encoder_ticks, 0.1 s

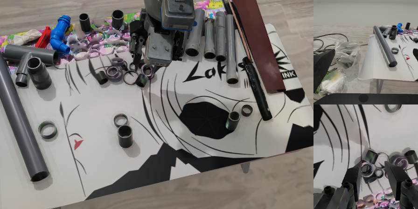R joints 24 62 -66 70 0 16 -70, 589 -76 60, 7 21 -98, 53 82 21, 34. L joints 101 -63 -72 -135 -39 35 25, 415 320 217, 91 -28 -30, -29 -96 2, 101. Camera 221 154 705, 39 -27 -88, -57 -82 0
2325,2758,1293,2845,2047,2228,1254,34,3194,1336,1231,514,1604,2447,2337,101

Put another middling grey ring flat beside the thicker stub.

2358,2737,1252,2884,1977,2305,1296,33,3194,1336,1231,514,1604,2447,2337,101
